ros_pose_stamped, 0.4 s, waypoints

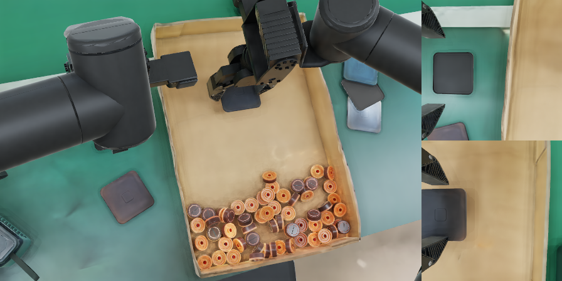R 427 -2 48, -1 0 -100, 17 -99 0, 74. L 371 232 49, 0 0 -100, -97 -25 0, 91. Camera 146 216 859, 22 -19 -96, -5 -98 18
right_pose: {position: {x: 0.4268, y: -0.0021, z: 0.0476}, orientation: {x: -0.996, y: -0.084, z: 0.002, w: 0.001}}
right_gripper: {position: 0.0737}
left_pose: {position: {x: 0.3713, y: 0.2319, z: 0.0495}, orientation: {x: -0.791, y: 0.612, z: 0.000, w: 0.002}}
left_gripper: {position: 0.0908}

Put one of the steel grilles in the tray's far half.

right_pose: {position: {x: 0.4265, y: -0.0018, z: 0.0477}, orientation: {x: -0.996, y: -0.084, z: 0.002, w: 0.001}}
right_gripper: {position: 0.0624}
left_pose: {position: {x: 0.3692, y: 0.2311, z: 0.0485}, orientation: {x: -0.792, y: 0.611, z: 0.001, w: -0.001}}
left_gripper: {position: 0.0896}
